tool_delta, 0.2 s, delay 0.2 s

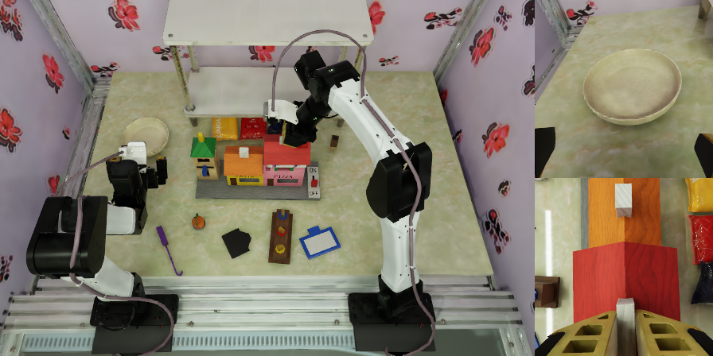R 50 767 545, -46 89 0, 0 0 100, 10. L -345 862 541, -19 38 90, 98 16 14, 93. Camera 952, 0 87 49, 100 0 0

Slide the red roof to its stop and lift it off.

R494499496499500501490 L500500500500500500500
